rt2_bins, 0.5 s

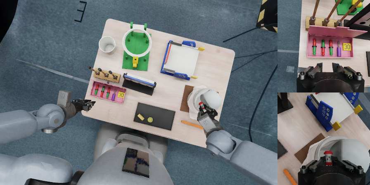R 334 -280 161, 47 4 -88, 71 -62 35, 14. L 209 271 127, 26 -25 -93, 0 -97 26, 26. Camera 273 36 1138, 4 1 -100, 26 -97 0

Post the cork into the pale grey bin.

0 129 128 128 128 129 128 204 128 128 128 128 128 128 191
